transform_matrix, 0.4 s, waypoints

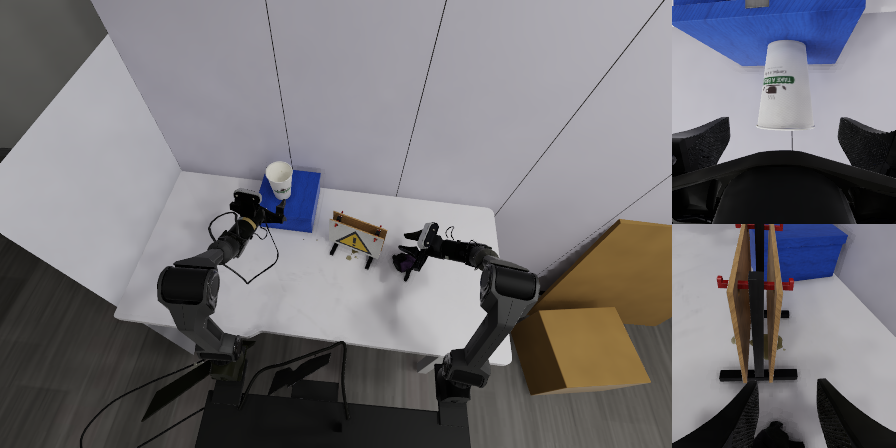R 371 -172 131, 39 78 -49, 92 -38 12, 38. L 435 262 213, 92 -20 -34, 21 98 -1, 99. Camera -171 22 1090, 52 2 -85, 8 -100 2
right matrix: 0.092 0.918 0.386 0.371 0.495 -0.378 0.782 -0.172 0.864 0.119 -0.489 0.131; gripper: 0.038
left matrix: -0.337 0.207 0.919 0.435 0.059 0.978 -0.198 0.262 -0.940 -0.012 -0.342 0.213; gripper: 0.099

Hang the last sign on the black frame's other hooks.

right matrix: 0.094 0.914 0.394 0.363 0.483 -0.388 0.785 -0.173 0.870 0.117 -0.478 0.140; gripper: 0.040
left matrix: -0.337 0.207 0.918 0.435 0.060 0.978 -0.199 0.262 -0.940 -0.012 -0.342 0.213; gripper: 0.100
